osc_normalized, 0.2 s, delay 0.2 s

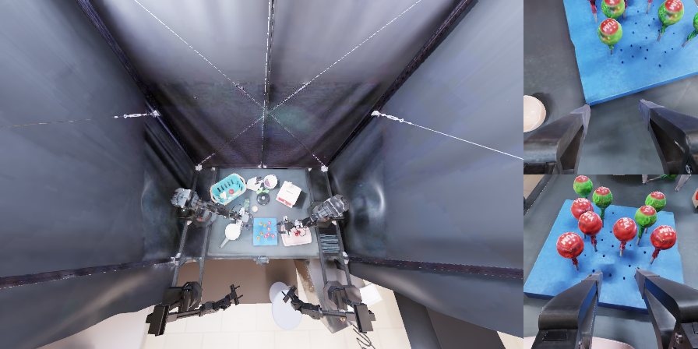R -119 -98 59, -11 90 -42, 99 15 7, 31. L -65 97 59, -13 -72 -68, -97 22 -5, 49. Camera -252 44 1246, 44 -3 -90, 0 -100 3

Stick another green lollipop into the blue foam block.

[-0.095, -0.003, -0.049, -0.115, 0.002, 0.039, 0.01, 0.038, 0.117, 0.028, 0.111, -0.068, -0.057, -0.62]
